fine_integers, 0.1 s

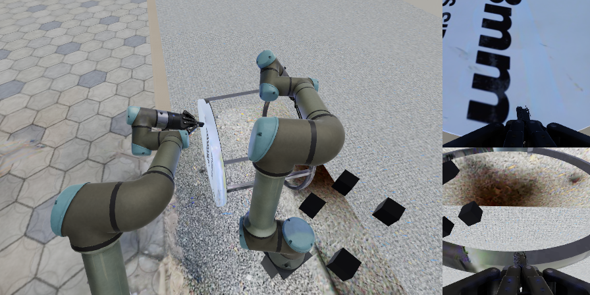R 487 -674 620, -15 -62 -77, 95 -30 5, 1. L 604 -205 587, -19 -87 -46, 93 -31 21, 1. Camera -69 118 1321, 53 -34 -77, -54 -84 0
48678,-67379,61976,21130,15294,-7112,75,60430,-20511,58675,18512,11681,-9336,75

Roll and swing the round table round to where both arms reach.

48190,-67192,61880,21161,15306,-7127,0,60430,-20511,58674,18525,11677,-9347,40
